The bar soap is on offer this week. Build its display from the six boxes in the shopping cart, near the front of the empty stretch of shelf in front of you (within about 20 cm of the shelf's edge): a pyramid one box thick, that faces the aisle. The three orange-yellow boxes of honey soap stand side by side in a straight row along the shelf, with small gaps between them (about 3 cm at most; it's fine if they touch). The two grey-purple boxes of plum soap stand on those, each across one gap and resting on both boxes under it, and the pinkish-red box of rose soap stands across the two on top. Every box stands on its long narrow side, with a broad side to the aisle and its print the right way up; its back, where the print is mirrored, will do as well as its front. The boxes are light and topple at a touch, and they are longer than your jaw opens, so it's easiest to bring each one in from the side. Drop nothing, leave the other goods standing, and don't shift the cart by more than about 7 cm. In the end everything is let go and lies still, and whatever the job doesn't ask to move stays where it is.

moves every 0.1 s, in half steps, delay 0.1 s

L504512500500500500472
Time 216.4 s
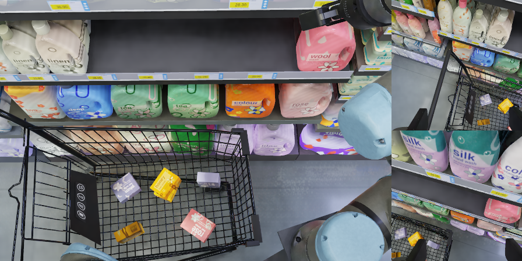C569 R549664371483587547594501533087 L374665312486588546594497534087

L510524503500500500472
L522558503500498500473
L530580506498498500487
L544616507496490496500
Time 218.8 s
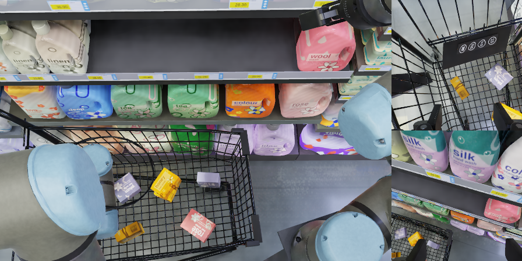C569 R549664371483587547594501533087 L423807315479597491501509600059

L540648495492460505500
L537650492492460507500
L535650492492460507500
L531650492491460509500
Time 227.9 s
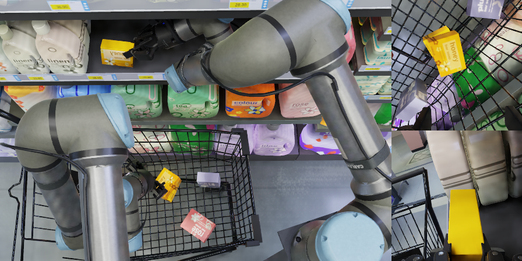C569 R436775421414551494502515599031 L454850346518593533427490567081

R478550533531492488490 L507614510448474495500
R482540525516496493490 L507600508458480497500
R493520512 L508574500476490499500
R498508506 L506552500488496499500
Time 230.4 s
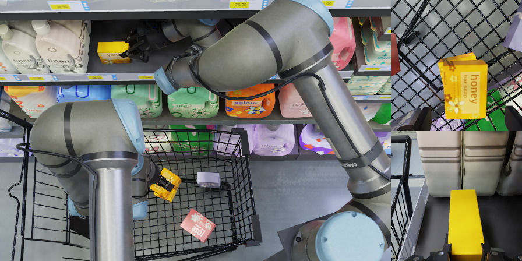C569 R432784426417556499499500600031 L456871348517598508418510556081

R500500500500500500531 L504520500
R500500500500500500531 L508546502498500500500
R502500500500500500524 L512562505496500500500
R508494500500500500511 L512572505
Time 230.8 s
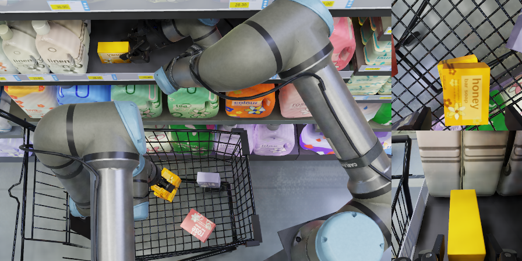C569 R432784426417556499499500600062 L457880348517598506418511556081

R514490501 L512566505496500500500
R524482501 L510556503
R528480502 L510546503
R532476500 L508534502
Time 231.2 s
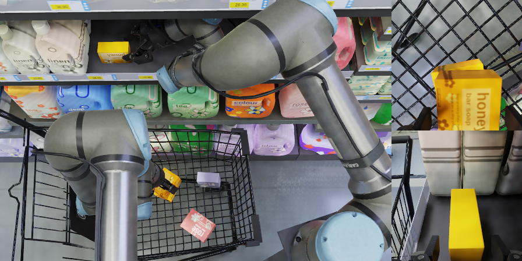C569 R436782426417556499499500600061 L459889348517598505418512556081

R532476498 L508528504
R533478486502500502500 L504516502502500500460
R530478476 L502506502502500500460
R535478452500500508500 L500496502502500500460
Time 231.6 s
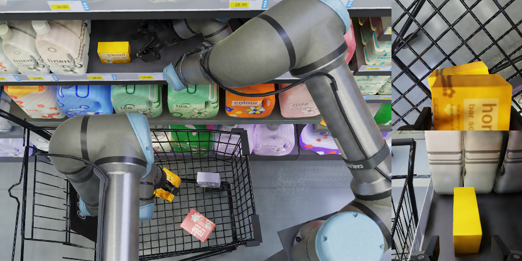C569 R441778424417556499499500600061 L459892348517598505418511556066

R542476438495502512500 L500496502500500500460
R555480419487504513500 L498486502500500500460
R560480414479506509500 L498478504500500500460
R566488410474506502500 L496448504500502500460
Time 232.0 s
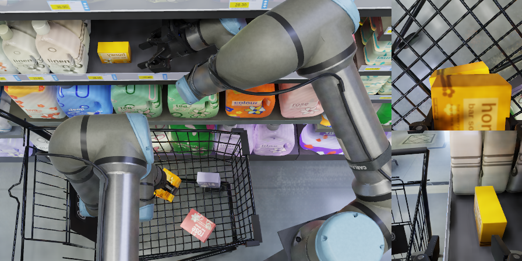C569 R450775411414550497500506600061 L459891348517598505418512556065

R566494412472506498500 L496428504
R566508412472506494500 L494396508520518499490
R564514410470506492500 L495380514536532498490
R564530408468508492500 L497368520556550502490
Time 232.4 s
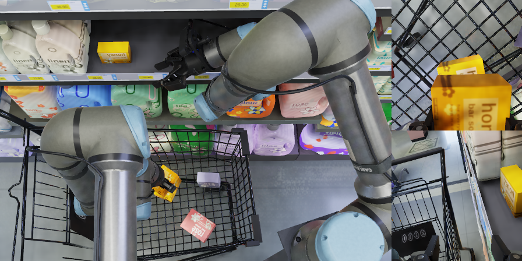C569 R462775394415552491505524597061 L458875348519597513424506565065

R566538408464508494500 L498366528560554506490
R562552408462510494500 L500366530565556512490
R558562407462510494500 L502362532565556514490
R547570415464510492500 L504364532567552520490
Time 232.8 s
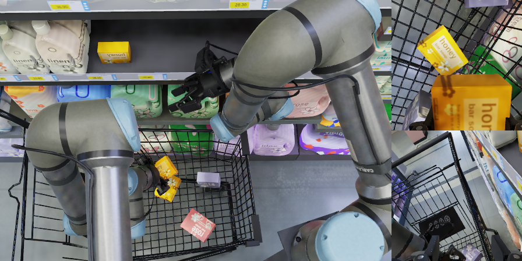C569 R473783377416553484512545589061 L459851352523588542450474583065

R541574420466508494500 L504364532567550524490
R524566437476506495500 L506364534568546532490
R511556449484504497500 L506366532568542534490
R496536470494502498500 L506380530556532530490
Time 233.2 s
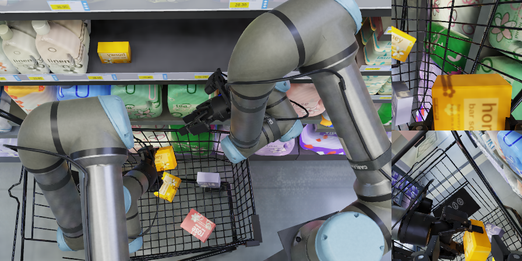C569 R478795365417553479517558580061 L459827358525569568484434573065

R491526481 L504394524543522523490
R492512494 L503426518521512513490
R496506498 L501446514512504507490
L501476508
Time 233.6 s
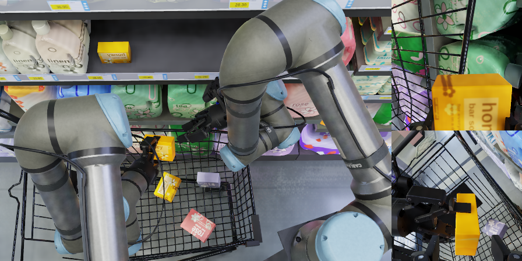C569 R477798363418553479518559579061 L460813361526558577498421561065

L502488504
L502496502
L502496502
L502496502
L502496502
L500496502
hold
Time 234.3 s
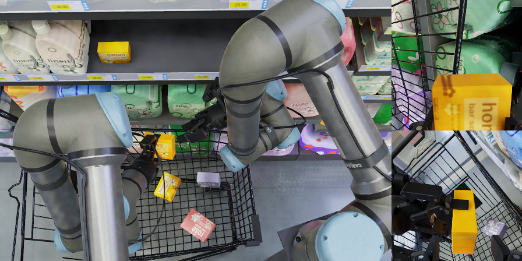C569 R477798363418553479518559579061 L460811362526558577498420560065

hold
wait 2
R488510497
R478518493498502500500
R459534485496504500500
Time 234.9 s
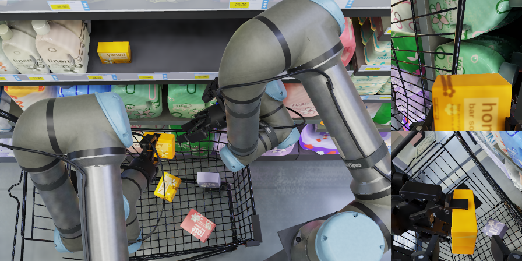C569 R474800362417553479518559578061 L460811362526558578498420560065

R447540481496504498500
R449538483498502498495
R463526490500500500495
R484512497500500500460
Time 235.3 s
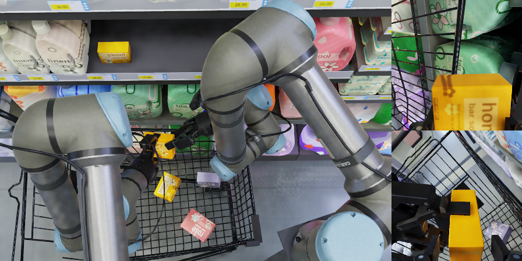C569 R467806360418553480520560578057 L460811362526558578498420560065

R494504498500500500460
R500500498500500500460
R500498500500500500460
R500498500500500500469
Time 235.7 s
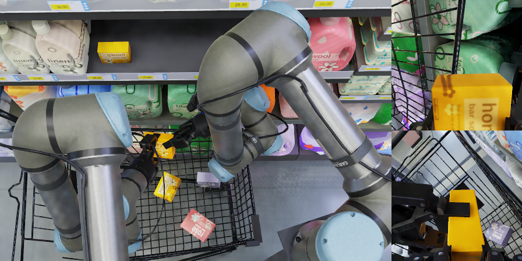C569 R466806360418553480520560578031 L460811362526558578498420560065

R500498500500500500469
R500498500500500500469
hold
L502500500500500500522
